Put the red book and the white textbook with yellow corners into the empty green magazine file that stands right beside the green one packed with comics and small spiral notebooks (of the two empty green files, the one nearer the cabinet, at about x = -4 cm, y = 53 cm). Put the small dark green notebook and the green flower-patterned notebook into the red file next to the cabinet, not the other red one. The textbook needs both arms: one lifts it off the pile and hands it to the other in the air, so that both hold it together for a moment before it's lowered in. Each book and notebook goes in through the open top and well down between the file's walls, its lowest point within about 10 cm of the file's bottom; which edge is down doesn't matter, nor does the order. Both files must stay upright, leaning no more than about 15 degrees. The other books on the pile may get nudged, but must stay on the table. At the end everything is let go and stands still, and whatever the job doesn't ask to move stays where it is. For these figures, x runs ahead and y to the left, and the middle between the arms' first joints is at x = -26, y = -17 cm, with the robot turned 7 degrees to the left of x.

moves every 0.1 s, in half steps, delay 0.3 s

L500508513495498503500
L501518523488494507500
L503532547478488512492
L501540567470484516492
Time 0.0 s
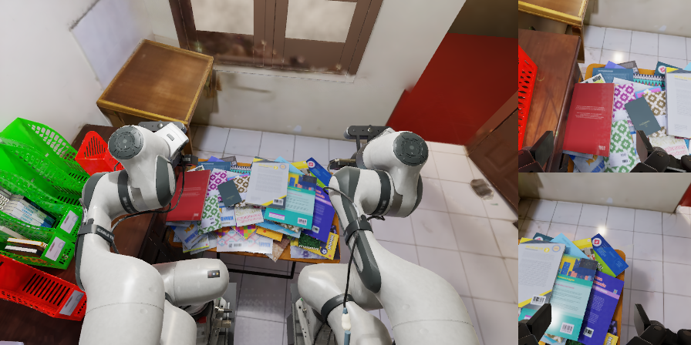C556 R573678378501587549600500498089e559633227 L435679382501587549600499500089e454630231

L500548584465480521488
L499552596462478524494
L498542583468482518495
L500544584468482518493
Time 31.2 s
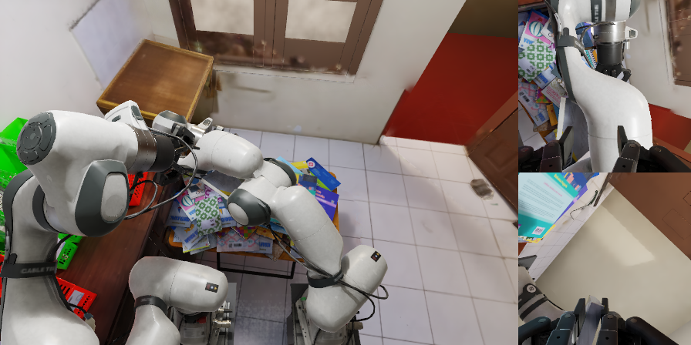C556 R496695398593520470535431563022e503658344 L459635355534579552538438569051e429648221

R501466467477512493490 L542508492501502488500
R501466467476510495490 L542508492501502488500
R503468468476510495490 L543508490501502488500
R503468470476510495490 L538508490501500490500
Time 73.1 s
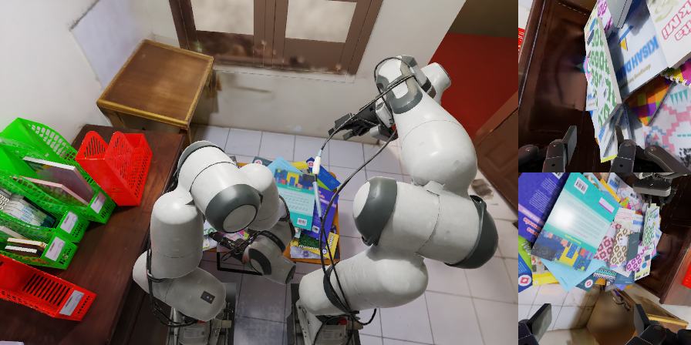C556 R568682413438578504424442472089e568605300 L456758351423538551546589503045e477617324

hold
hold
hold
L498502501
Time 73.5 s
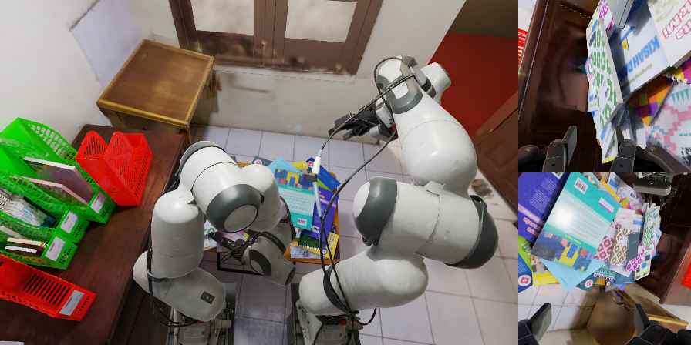C556 R568682413438578504424442472089e568605300 L456758351423537552545589503045e478617325

L494506505501502502500
L489516509503504505500
L485526516504508507500
L480536519506508508500
L477542520505508510500
L475538520504506507500
L476532518503504505500
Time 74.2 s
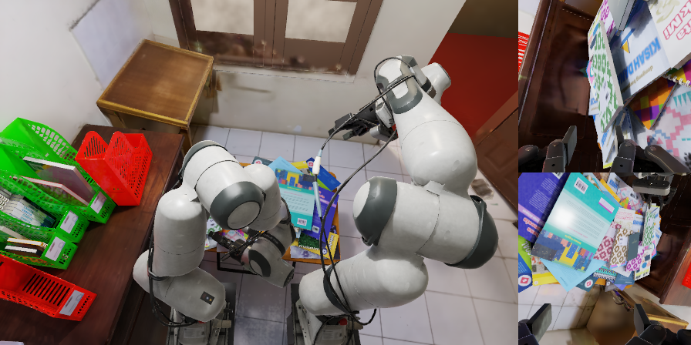C556 R568682413438578504424442472089e568605300 L455759352424534555543590504045e480620328

L473522519
L473512521
L473506521
L473504521
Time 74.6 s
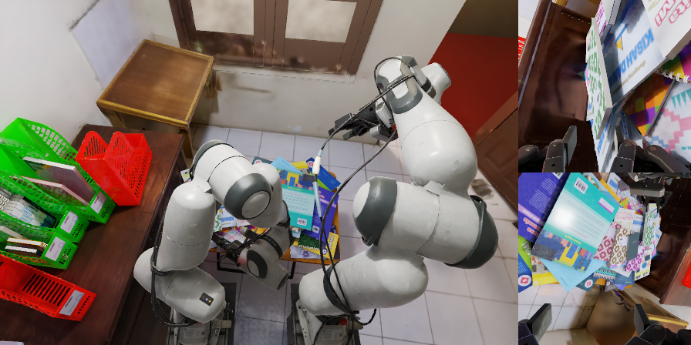C556 R568682413438578504424442472089e568605300 L452763354424530558540592505045e483626334

L471506521
L468506518
L469506512
L471506506
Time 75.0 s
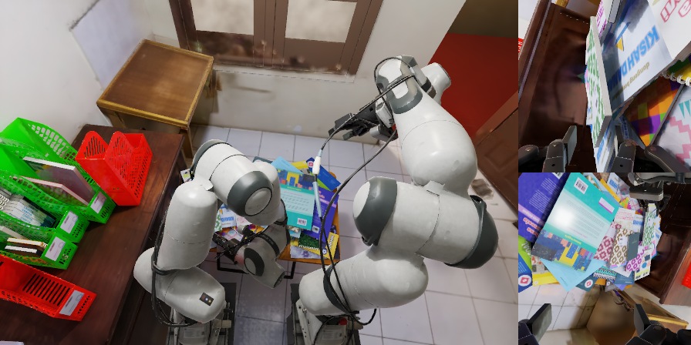C556 R568682413438578504424442472089e568605300 L449764357424529559539592505045e483627336

L472498502498498499493
L471490500496498499493
L469482499496498499484
L469474499496498499489
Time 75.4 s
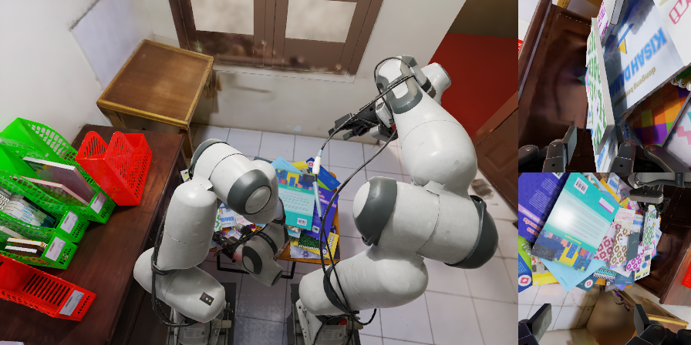C556 R568682413438578504424442472089e568605300 L448764359425528559539592506044e483628337

L473468500498500499476
L477464501497500497485
L479466500497502497474
L482468499495502496484
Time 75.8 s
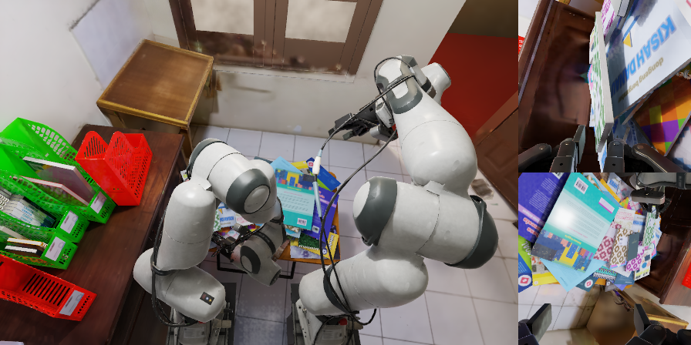C556 R568682413438578504424442472089e568605300 L446763359424528558538592506027e482627337

L486446498492500498488
L488424497492500498492
L490430497492500498493
L490446499495500496493
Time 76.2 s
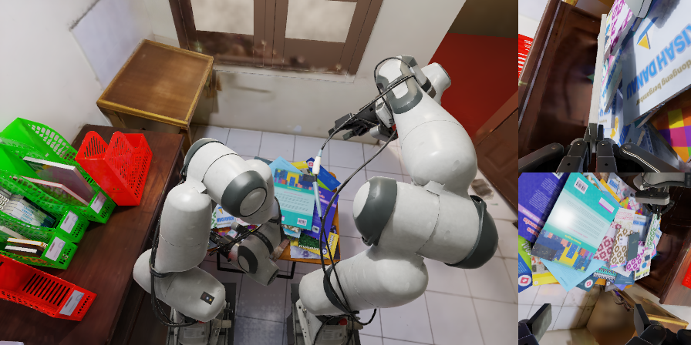C556 R568682413438578504424442472089e568605300 L444759359424526559538592508007e479623333

L486464498495500496493
L483482493494498498493
L484492491492498498493
L486496490492496500493
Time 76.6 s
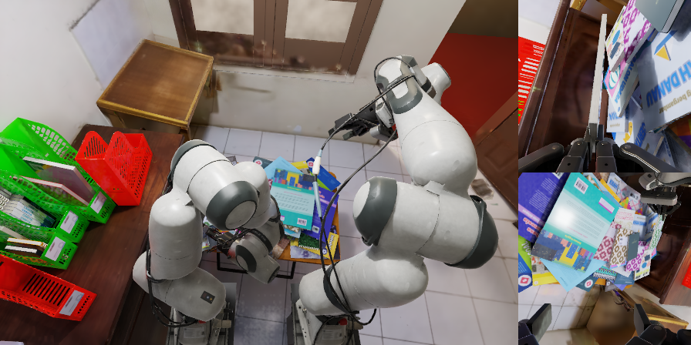C556 R568682413438578504424442472089e568605300 L444752360425527560539592507007e475616325

L490494493494498498493
L496492499
L499492502
L501494502
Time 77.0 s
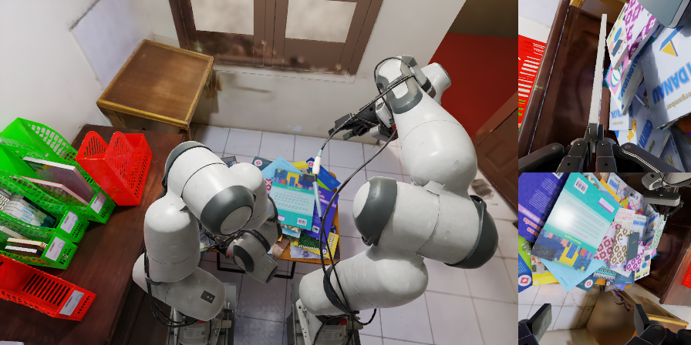C556 R568682413438578504424442472089e568605300 L443751359424528559539592506007e473614321

hold
hold
L501504498
L501504498
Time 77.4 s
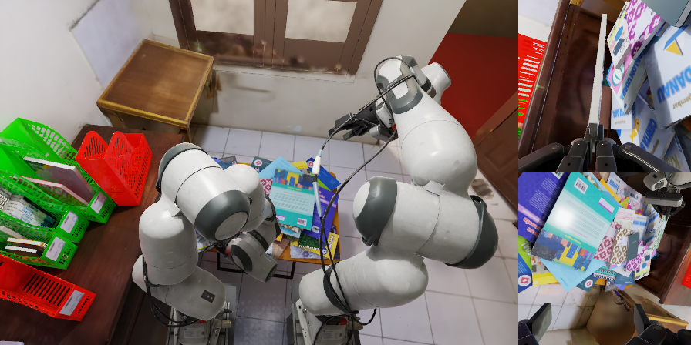C556 R568682413438578504424442472089e568605300 L442750359425529559539592505007e471612318

L501504498
L501504498
L501504498
L501504498
L501504498
L502488499498492499493
L505470497499486498493
L508436500498474493493
L513406506499468489493
L512376510500460485493
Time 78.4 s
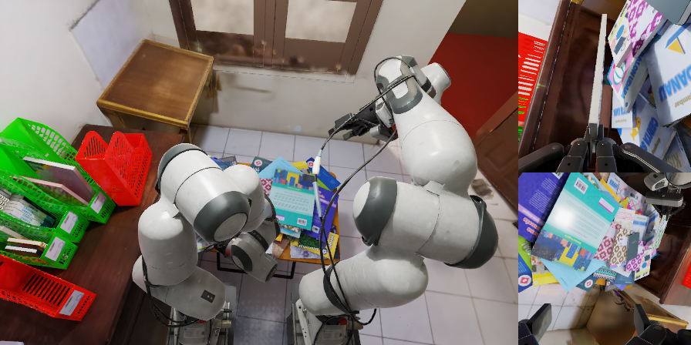C556 R568682413438578504424442472089e568605300 L442750358423529557539592505007e471611316

L507356511501458482493
L497350503502456480493
L487348496502456478493
L469350485500454477493
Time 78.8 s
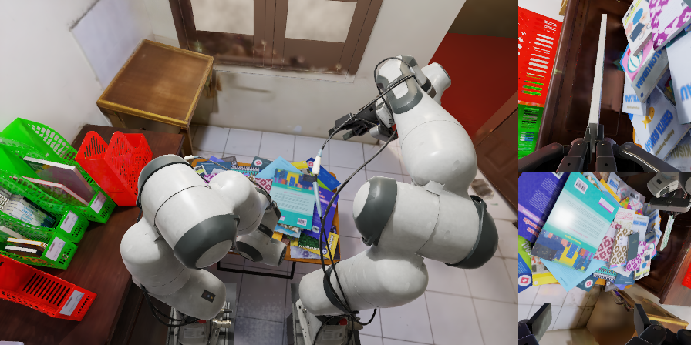C556 R568682413438578504424442472089e568605300 L443742356416532543539591509007e466607306

L458356473497454474493
L447364461496454472493
L438370455495456469493
L428378446496458465493
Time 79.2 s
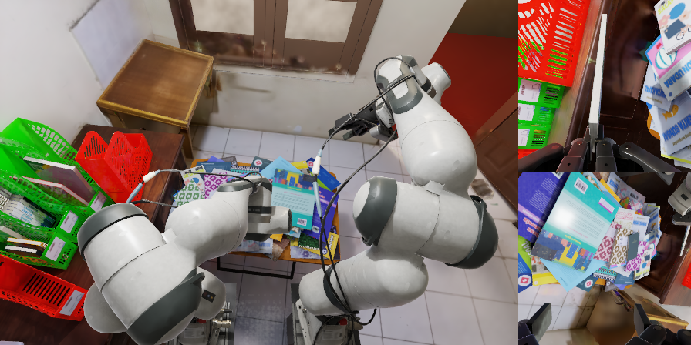C556 R568682413438578504424442472089e568605300 L443721354412543520546586520007e451605277

L421384437496460463493
L413392428499460460493
L408398423502462459493
L406406416506464458493
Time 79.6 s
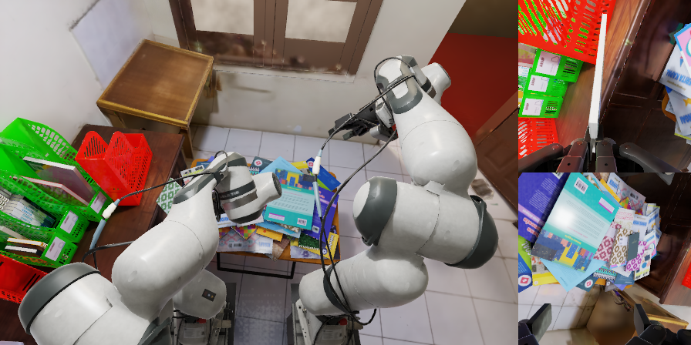C556 R568682413438578504424442472089e568605300 L435704349417556499553580529007e440612257

L405412412509464457493
L413424414511468462493
L419432420512472466493
L426440426512474472493
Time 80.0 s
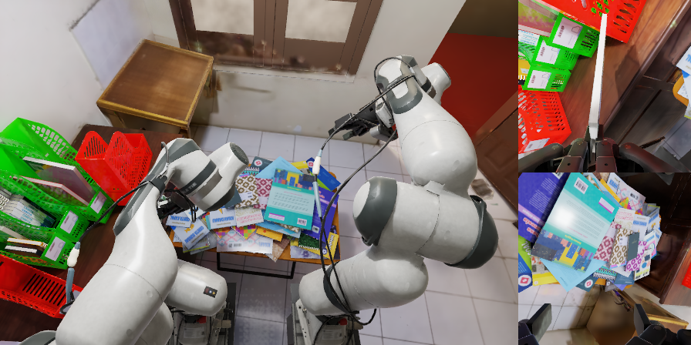C556 R568682413438578504424442472089e568605300 L422690339432571484561568541007e434624239

L428444427513476479493
L428446425514474481493
L427446422515474484493
L431450415517472486493
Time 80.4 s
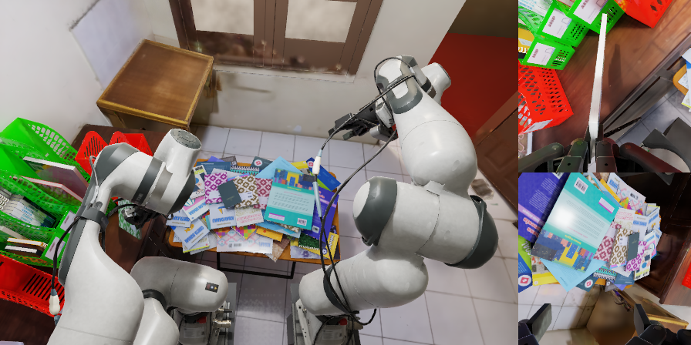C556 R568682413438578504424442472089e568605300 L412682328449584481566552554007e434637227

L435452410518472489493
L436454406520472489493
L450466429514480494493
L456468424514478496493e539552474
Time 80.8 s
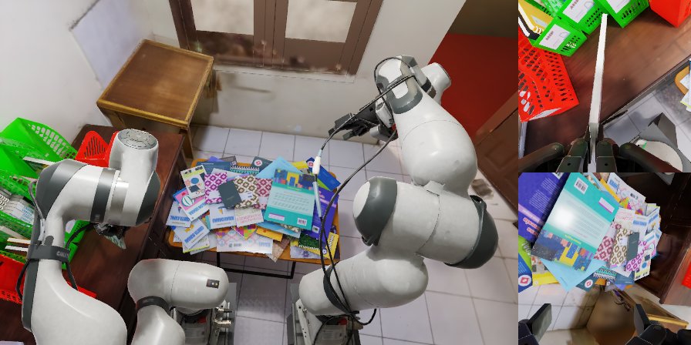C556 R568682413438578504424442472089e568605300 L405676318461590482564541565007e437647220

L457470419515476498493e549552477
L453468405515472498493
L459472419513478500493
L463474414515478500493
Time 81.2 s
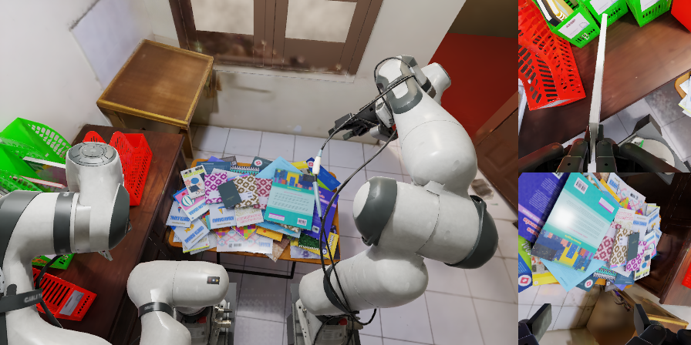C556 R568682413438578504424442472089e568605300 L400671309467594488559530575007e442656215

L465476408516476501493e562552489
L464476402516474501493e571552492
L469480414514478502493
L472482417512478503493
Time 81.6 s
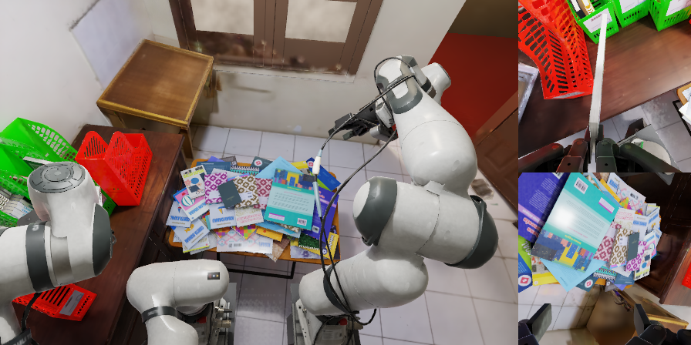C556 R568682413438578504424442472089e568605300 L396668298469595493551523583007e450664212

L476484426510480503493e562526504
L476486432508482502493e557518506
L478488439506484502493
L477488450504486501493
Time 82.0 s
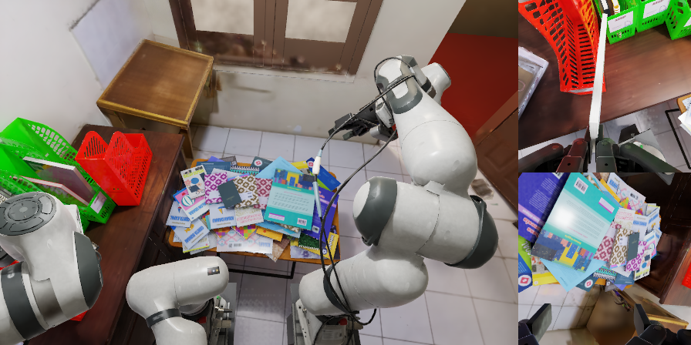C556 R568682413438578504424442472089e568605300 L394665288469595499543515589007e459671211

L477490458503488503493e550496513
L475490464504490501493e550492515
L475490465503490503493
L477490464503490503493
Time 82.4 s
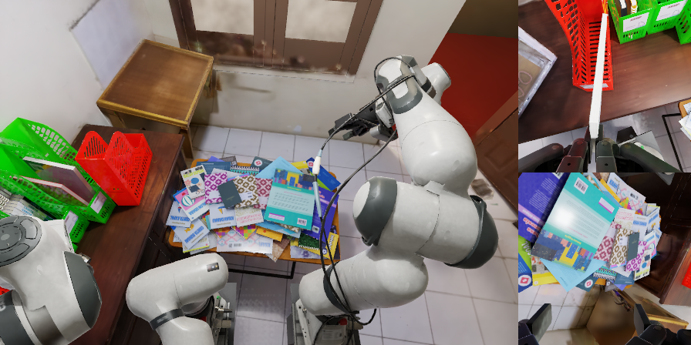C556 R568682413438578504424442472089e568605300 L394664282468595501538512592007e466675212

L479490467503490503493e553486520
L479490473504492501493e552482522
L480492477502492501493
L484494483500494500493
